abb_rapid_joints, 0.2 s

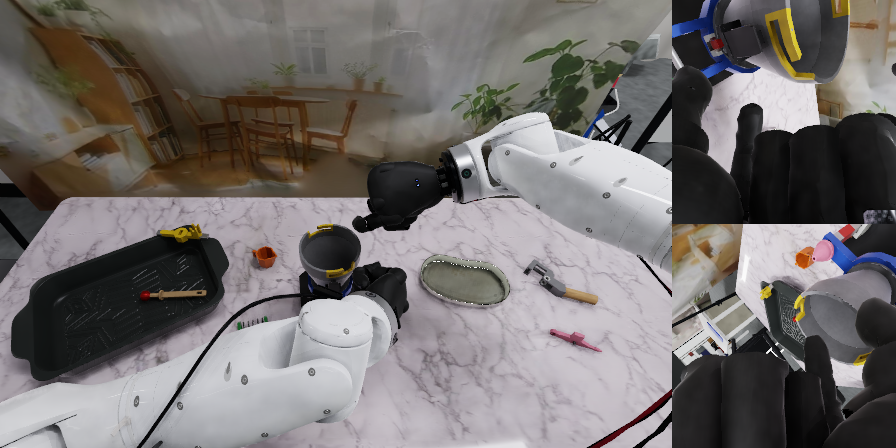R joints -14 -48 3 -70 -94 -37 -59, 510 -76 265, 16 23 -96, 2 -97 -23, 32, tips -21 -127 187, -5 -173 197, -24 -135 99, -2 -129 88, 10 -129 84. L joints 53 -72 -19 -111 104 -29 -58, 412 -43 180, 37 44 -82, 69 -72 -7, 31, tips -17 136 199, -3 170 190, -23 135 90, -9 132 79, 7 126 76. Camera 96 -11 705, 68 0 -73, 0 -100 1
T_ROB_R: MoveAbsJ [-13.8,-47.6,3.5,-70.2,-93.9,-36.9,-59.0], vmax, fine, tool0;
T_ROB_R: g_MoveTo 32.3;
T_ROB_R: Set_thumb [-20.7,-126.7,187.1];
T_ROB_R: Set_index [-4.8,-172.6,196.8];
T_ROB_R: Set_middle [-23.8,-134.8,98.7];
T_ROB_R: Set_ring [-2.4,-129.1,88.3];
T_ROB_R: Set_little [10.4,-128.7,84.2];
T_ROB_L: MoveAbsJ [53.4,-72.5,-19.1,-110.6,104.2,-28.6,-58.3], vmax, fine, tool0;
T_ROB_L: g_MoveTo 30.5;
T_ROB_L: Set_thumb [-16.7,135.6,198.6];
T_ROB_L: Set_index [-3.3,170.0,190.0];
T_ROB_L: Set_middle [-22.6,134.6,89.7];
T_ROB_L: Set_ring [-9.5,132.1,79.2];
T_ROB_L: Set_little [6.8,125.9,75.8];

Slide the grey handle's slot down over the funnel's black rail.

T_ROB_R: MoveAbsJ [-15.6,-45.0,4.8,-68.6,-90.6,-36.7,-56.8], vmax, fine, tool0;
T_ROB_R: g_MoveTo 35.5;
T_ROB_R: Set_thumb [-20.2,-127.3,186.9];
T_ROB_R: Set_index [-4.4,-171.9,196.5];
T_ROB_R: Set_ring [-2.5,-129.2,88.2];
T_ROB_L: g_MoveTo 34.7;
T_ROB_L: Set_thumb [-16.5,135.7,198.5];
T_ROB_L: Set_index [-3.2,169.7,189.8];
